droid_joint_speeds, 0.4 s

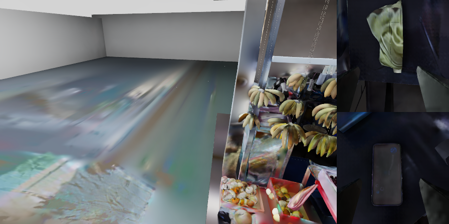R joints -71 84 35 20 -3 1, 140 -582 358, 34 -81 -48, -93 -37 -4, 86. L joints -26 150 113 -24 -1 -2, 508 -37 185, 43 -19 -88, -41 -91 0, 86. Camera -2254 2560 1298, 89 -19 -41, -21 -98 0

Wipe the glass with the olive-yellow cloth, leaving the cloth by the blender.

[0.00, 0.00, 0.00, 0.00, 0.00, 0.00, 0.00, 0.00, 0.00, 0.00, 0.00, 0.00, 0.00, 0.00]
